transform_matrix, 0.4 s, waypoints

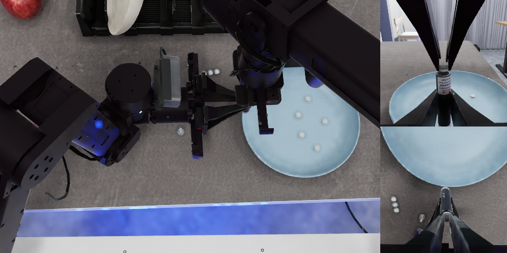R 277 -84 131, -1 0 -100, -100 -3 1, 7. L 277 -79 89, 3 -100 -1, -100 -3 0, 11. Camera 2 23 845, 30 -2 -95, -1 -100 2
right matrix: 0.033 -0.999 -0.013 0.277 -0.999 -0.033 -0.002 -0.084 0.002 0.013 -1.000 0.131; gripper: 0.007
left matrix: 0.002 -0.999 0.032 0.277 -0.005 -0.032 -0.999 -0.079 1.000 0.002 -0.005 0.089; gripper: 0.011

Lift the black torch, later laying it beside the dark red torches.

right matrix: 0.031 -0.999 -0.013 0.277 -1.000 -0.031 -0.002 -0.083 0.002 0.013 -1.000 0.128; gripper: 0.018
left matrix: 0.003 -0.999 0.032 0.277 -0.005 -0.032 -0.999 -0.079 1.000 0.003 -0.005 0.089; gripper: 0.000
